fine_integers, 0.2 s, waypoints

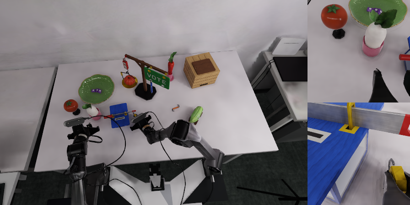R 325 104 20, 79 46 -41, 50 -87 0, 12. L 209 341 206, 73 17 -66, 21 -98 -2, 32. Camera -148 1 1034, 49 -1 -87, -7 -100 -3
32492,10407,1953,-23449,-6269,-15070,1242,20856,34107,20576,-27569,-2819,-12499,3158

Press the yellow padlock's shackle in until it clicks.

32491,10407,1953,-23452,-6269,-15064,0,20830,34106,20588,-27554,-2812,-12516,2811
